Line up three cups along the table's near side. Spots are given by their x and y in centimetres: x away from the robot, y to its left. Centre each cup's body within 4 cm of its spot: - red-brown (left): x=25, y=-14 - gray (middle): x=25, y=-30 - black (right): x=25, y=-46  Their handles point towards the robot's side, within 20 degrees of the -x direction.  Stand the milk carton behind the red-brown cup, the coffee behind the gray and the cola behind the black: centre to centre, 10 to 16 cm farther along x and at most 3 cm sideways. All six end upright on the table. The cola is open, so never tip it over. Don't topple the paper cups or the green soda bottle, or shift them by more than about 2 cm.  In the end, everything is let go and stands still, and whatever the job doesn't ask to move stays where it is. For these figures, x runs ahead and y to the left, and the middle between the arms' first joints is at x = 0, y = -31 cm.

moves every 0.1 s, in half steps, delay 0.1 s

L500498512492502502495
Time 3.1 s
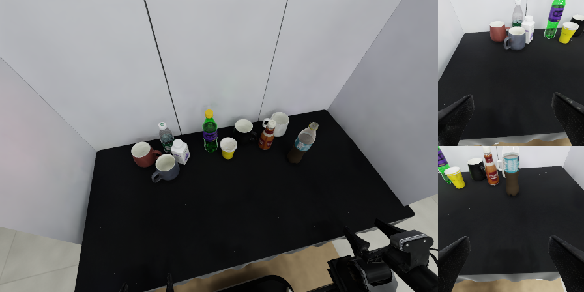C556 R603647280479550584598506521100 L456646247485551585598500518100

L499498523484506502495
L498494547473512504487
L498486565465516506489
L497482582465520506485
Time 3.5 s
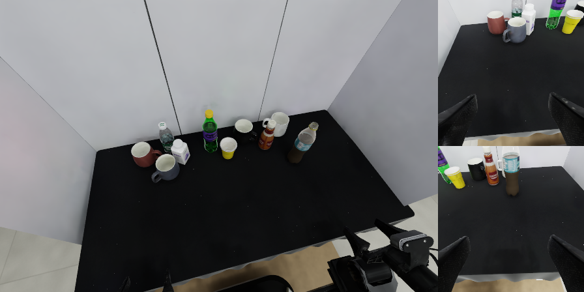C556 R603647280479550584598506521100 L455647253487563576599504513086

L498482590466522504490
L500484569478516500494
L502488570481516500489
L502490578481518500490
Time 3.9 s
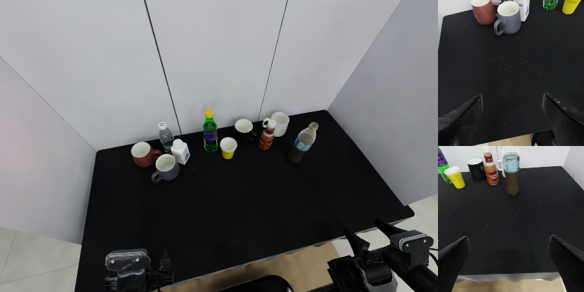C556 R603647280479550584598506521100 L454646263492575565600507504074

L500490581484516499494
L499490585487518498489
L500492588488518497490
L499494593488518497494
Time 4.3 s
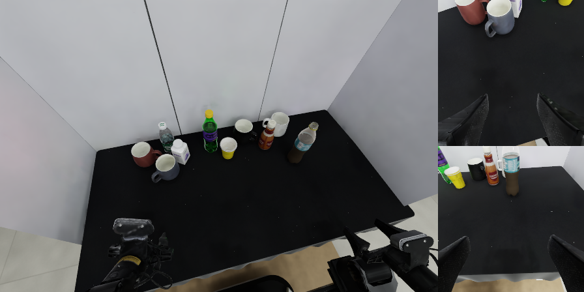C556 R603647280479550584598506521100 L454645277498583555599507492057

L498498594489516498489
L497500596491516496490
L499502597492516497495
L502498570497514498500
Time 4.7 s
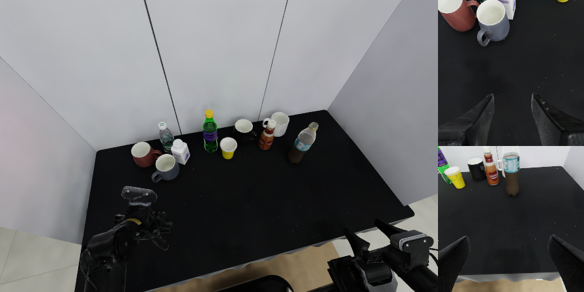C556 R603647280479550584598506521100 L453647292504588547599504483047

L500500569498514496500
L500502577499514494500
L501506589497516493500
L502506566498512496500
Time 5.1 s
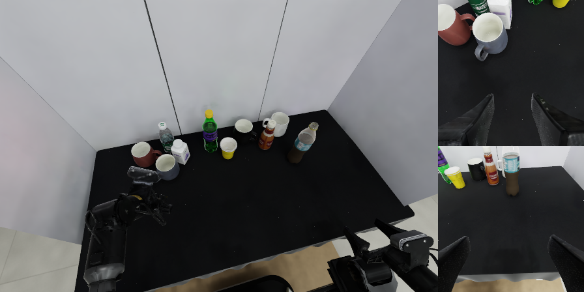C556 R603647280479550584598506521100 L452647302508589546597503477047

L502508566498512496500
L501508572501514496500
L502510585501518496500
L503508564501514496500
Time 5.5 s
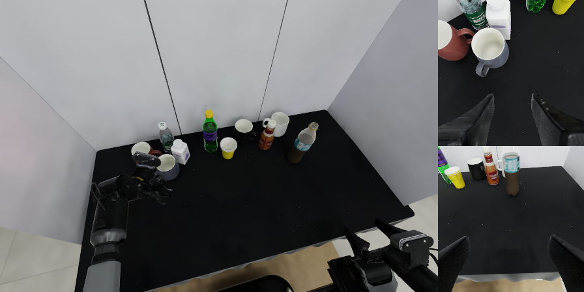C556 R603647280479550584598506521100 L451650316513589544595502469047

L504508560501512496500
L504508555503512495500
L504508555503512495500
L504508548502512497500
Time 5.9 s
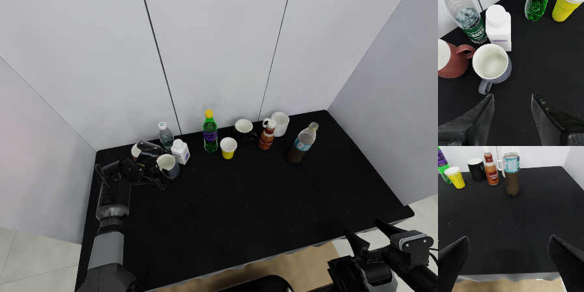C556 R603647280479550584598506521100 L451652325517588544593501463047

L504504541502510497500
L505502529502506497500
L505502522502506497500
L506500520502506497500
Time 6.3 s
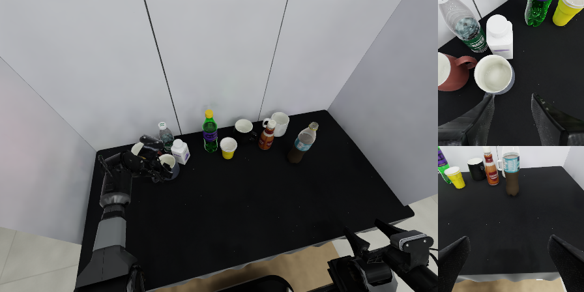C556 R603647280479550584598506521100 L451653330519588544591501459047

L506500520502506497500
L506500520502504497500
L504502519501504496500
L505502518
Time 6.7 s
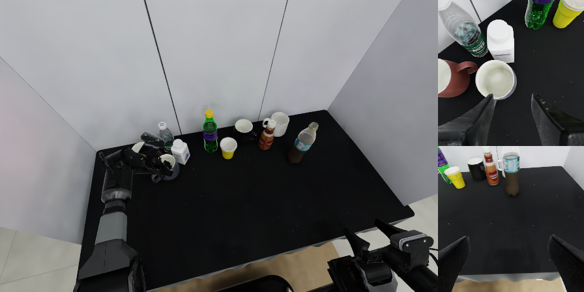C556 R603647280479550584598506521100 L451654333520587544590501457047

L507500512
L506498506
L505496503
L506496502
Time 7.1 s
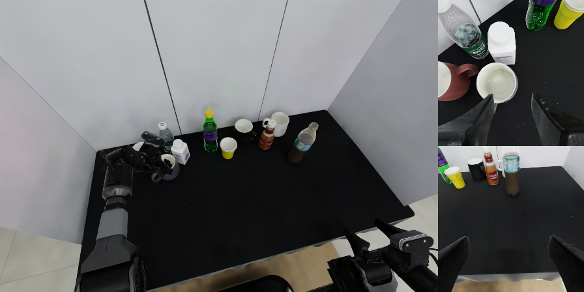C556 R603647280479550584598506521100 L451654335520587544590501457047

L506496502
L506496502
L505498503
hold
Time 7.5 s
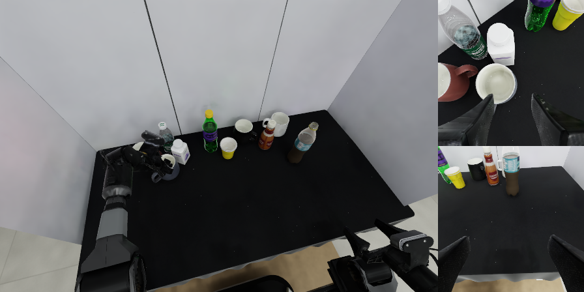C556 R603647280479550584598506521100 L451654335521587544590500456047

hold
hold
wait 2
L505516510
L510532521
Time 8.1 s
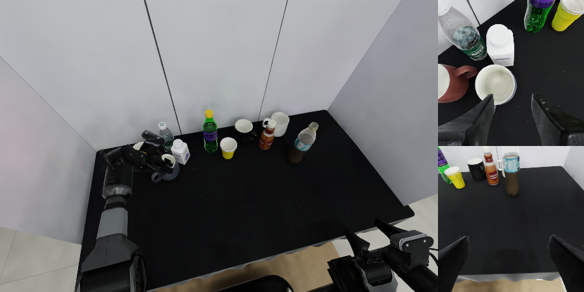C556 R603647280479550584598506521100 L451654335522587544590499456047

L515554531
L520568539504500501500
L520566535
L517570528
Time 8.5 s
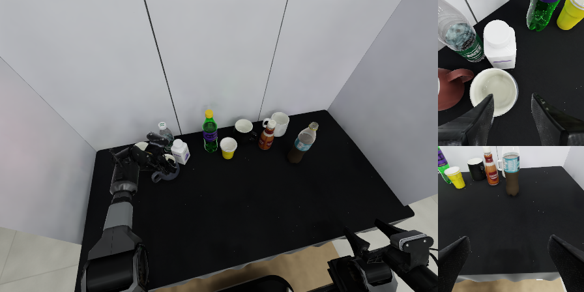C556 R603647280479550584598506521100 L453664340522587544590499456047

L513574523
L511560517
L508546510
L506526506502500501460
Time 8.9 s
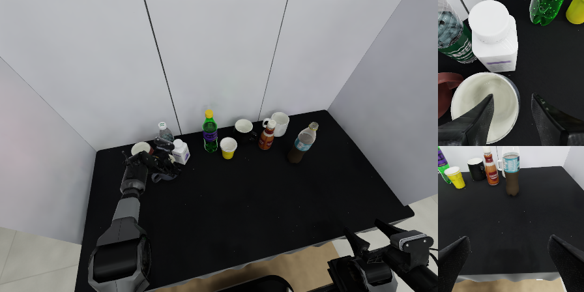C556 R603647280479550584598506521100 L454674342522587544590499456047

L506514506502500501460
L505508503502500501467
L504506501502500501487
L502506501502500501491
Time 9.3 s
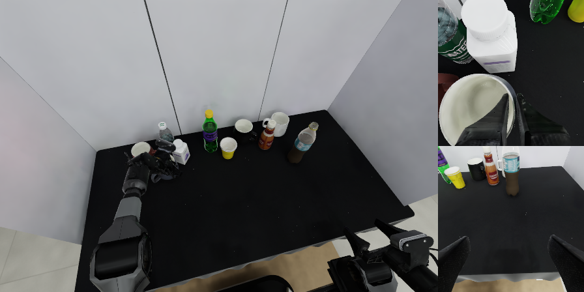C556 R603647280479550584598506521100 L455675343522587544590499456010

L502506501502500501492
L502492501502500501492
L500480500
L499460494502494501492
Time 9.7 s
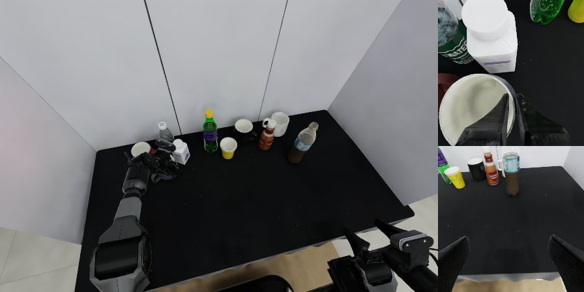C556 R603647280479550584598506521100 L455675343522587544590499456010

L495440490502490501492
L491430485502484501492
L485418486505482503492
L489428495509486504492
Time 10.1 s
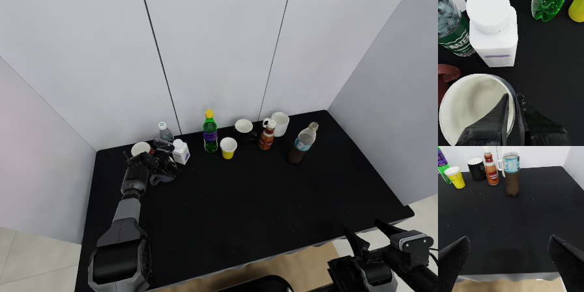C556 R603647280479550584598506521100 L454672340520588542592497462007

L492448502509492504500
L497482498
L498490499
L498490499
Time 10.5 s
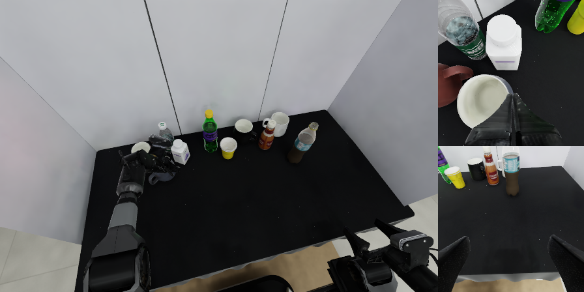C556 R603647280479550584598506521100 L453665340517587546594500465000

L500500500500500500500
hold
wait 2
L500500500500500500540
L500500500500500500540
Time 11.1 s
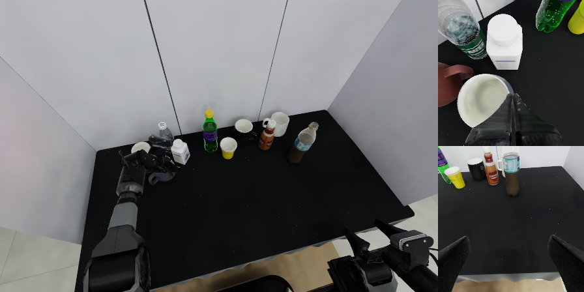C556 R603647280479550584598506521100 L453665340517587546594500466011

L500500500500500500535
L500500500500500500515
hold
hold
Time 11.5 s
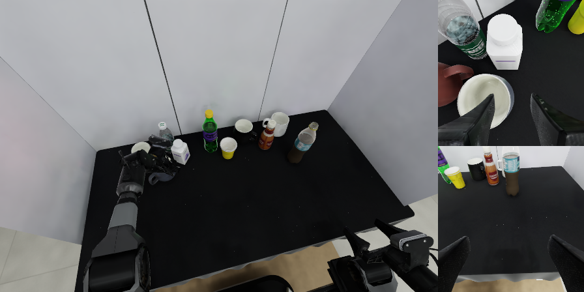C556 R603647280479550584598506521100 L453665340517587546594500466045

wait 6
L497510505500498500500
L493520510502496501500
L495542516
L496562517
L500560512
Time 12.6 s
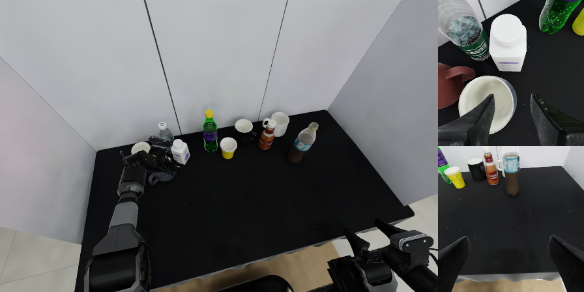C556 R603647280479550584598506521100 L452669342516586548595501468045

L502548508
L504530505500500500460
L505518503500500500460
L503512502500500500469
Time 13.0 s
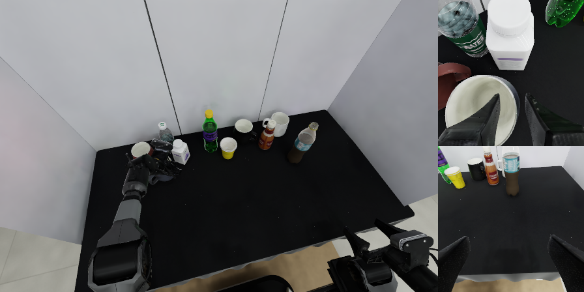C556 R603647280479550584598506521100 L452674343515586548595501468012

L503510499498500499489
L500510500498500499492
L500510500498500499492
L500496500498500499492
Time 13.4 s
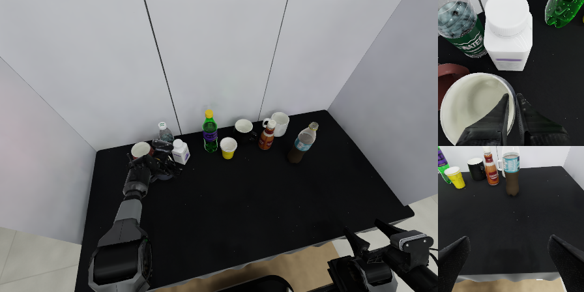C556 R603647280479550584598506521100 L452674343516586548595501468009

L499482497
L498462492498494499492
L497444486500490500492
L495432482502484501492
L493422481506482502492
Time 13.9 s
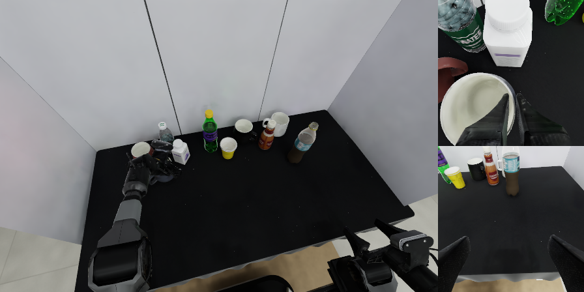C556 R603647280479550584598506521100 L452673341515588544596498471009

L496430492509488501492
L497448498508494503492
L499464502508498503492
L498468503508500503492
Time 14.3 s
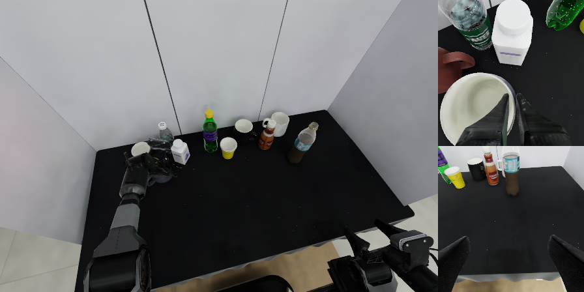C556 R603647280479550584598506521100 L452668339513588545597498477009

L497466505508500503492
L497466505509500504492
L497470505508500503492
L498478506506500502492
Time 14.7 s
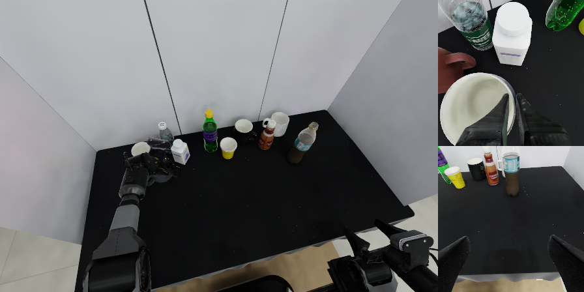C556 R603647280479550584598506521100 L452666338512588546597499477009

L499488504
L501496503
hold
hold
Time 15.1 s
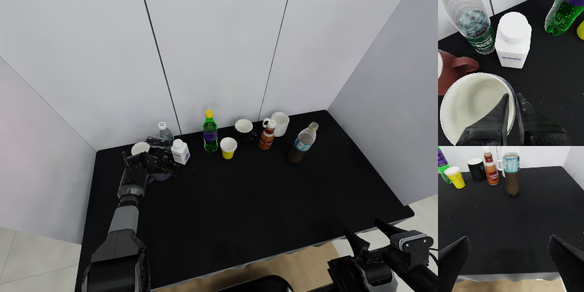C556 R603647280479550584598506521100 L452664339512587548597500477009

L520500494500498500492
L541500484500496500492
L564502475
L576506471500496500492
L580508469500496500492
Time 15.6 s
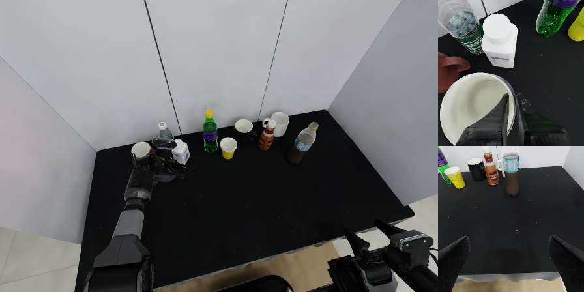C556 R603647280479550584598506521100 L461663336511587548598500478009

L553508477
L551508476
L558508473500496500492
L571508468
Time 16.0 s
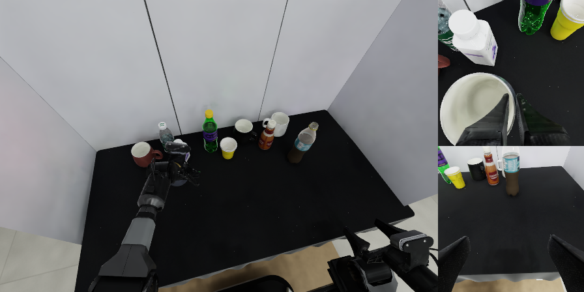C556 R603647280479550584598506521100 L471663332510587548598500480009

L553508477
L551508476500496500492
L556510472
L565510466500494500492
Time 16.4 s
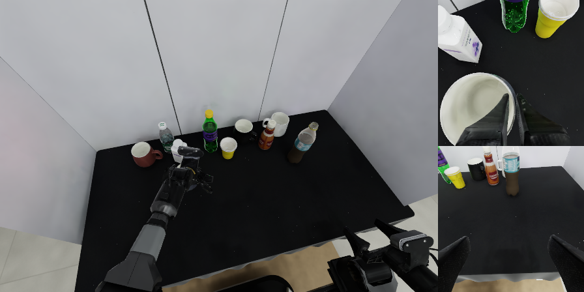C556 R603647280479550584598506521100 L481663328510587548598500481009

L572510463500492500492
L573512462500490500492
L561510466500490500492
L560512463500486500492
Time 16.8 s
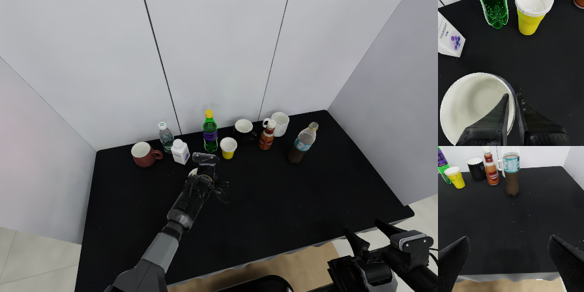C556 R603647280479550584598506521100 L493663322508587549599499485009

L561512461499482502492
L547514464496484502492
L547518461495480504492
L551520459495476504492
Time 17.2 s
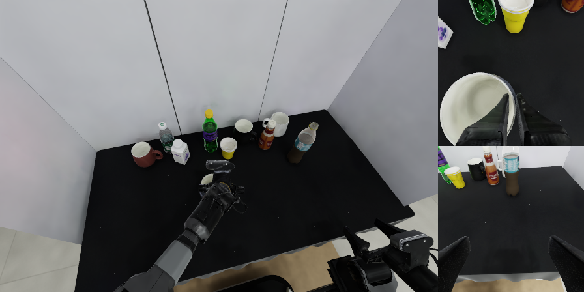C556 R603647280479550584598506521100 L505663316506586551600497494009

L542520468497478505492
L546520466497474505492
L550522464496468507492
L536520471496472507492
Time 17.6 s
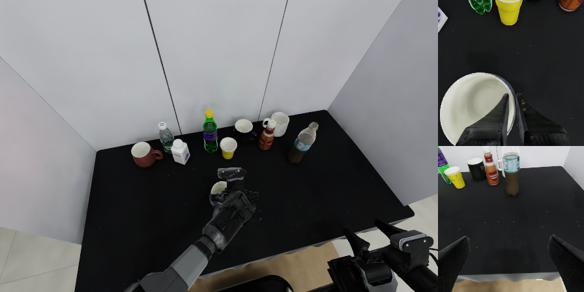C556 R603647280479550584598506521100 L515664310499586551600496507009

L534524470496468507492
L531524470496466507492
L523522477497470508492
L517526478496470509492
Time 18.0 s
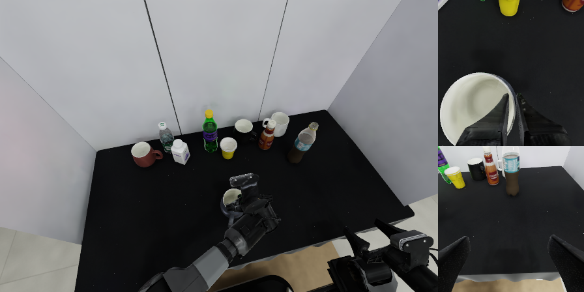C556 R603647280479550584598506521100 L523665306494586550598494521009

L509528482495470511492
L505528484495472511492
L499532487496478509492
L492532490498484511492
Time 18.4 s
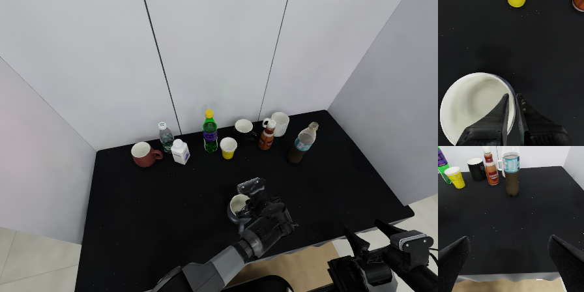C556 R603647280479550584598506521100 L528668303487587547593494537009

L490532493498488511492
L489530495497488512492
L485524497497492512492
L482524498498492511492
